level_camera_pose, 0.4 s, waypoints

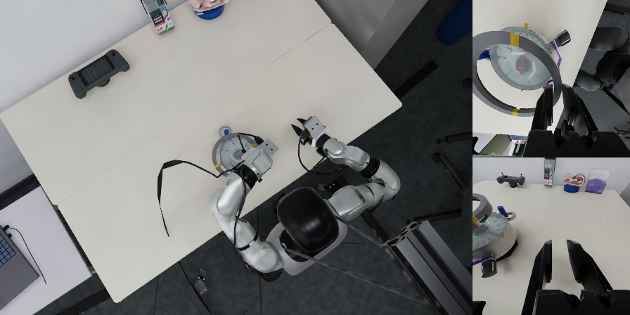R 185 1305 372, -65 42 64, 70 0 71, 21. L 36 1286 219, 1 100 -1, 71 -2 -71, 12. Camera 1440, -1 98 20, 100 1 0
R546826343435542564570500571021 L509821305501600499571498429012

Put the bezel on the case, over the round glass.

R546826343435542564570500571020 L511826308501600500570499429000
